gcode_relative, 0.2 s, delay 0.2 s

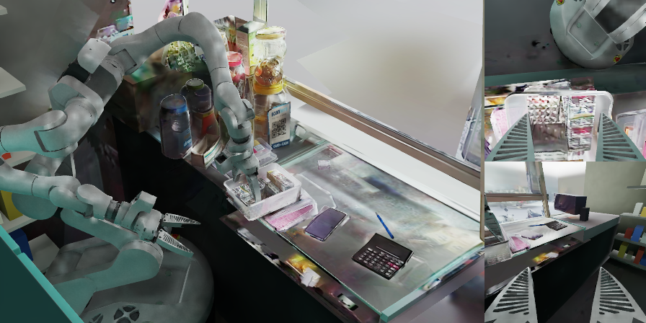R 337 -262 99, 93 1 -37, 1 -100 1, 119. L 473 17 83, 8 18 -98, -65 75 9, 119. Camera 609 -1489 1236, -8 82 -56, 99 10 0

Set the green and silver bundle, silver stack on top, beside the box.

T2 G91 G1 X-1.4 Y-0.3 Z-9.6 A-0.1 B0.1 C0.0 S118.7
